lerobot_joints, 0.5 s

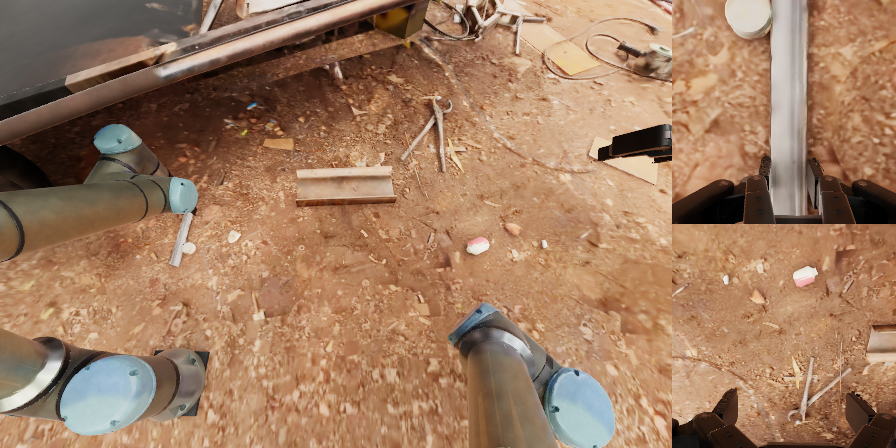R joints 45 -127 111 -94 -71 -41, 371 -458 417, 46 1 -89, -1 100 1, 88. L joints 85 -75 124 -140 -91 -5, 472 489 17, -1 0 -100, 0 100 0, 31. Camera 70 4 759, 44 1 -90, 2 -100 0
{"right_j1.pos": 44.7, "right_j2.pos": -126.9, "right_j3.pos": 110.7, "right_j4.pos": -94.3, "right_j5.pos": -70.7, "right_j6.pos": -41.3, "right_grip.pos": 100, "left_j1.pos": 85.1, "left_j2.pos": -75.0, "left_j3.pos": 124.4, "left_j4.pos": -139.6, "left_j5.pos": -90.7, "left_j6.pos": -4.7, "left_grip.pos": 36}

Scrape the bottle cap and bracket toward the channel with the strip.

{"right_j1.pos": 44.7, "right_j2.pos": -126.9, "right_j3.pos": 110.7, "right_j4.pos": -94.3, "right_j5.pos": -70.7, "right_j6.pos": -41.3, "right_grip.pos": 100, "left_j1.pos": 74.1, "left_j2.pos": -76.1, "left_j3.pos": 126.0, "left_j4.pos": -140.6, "left_j5.pos": -90.5, "left_j6.pos": -14.1, "left_grip.pos": 0}
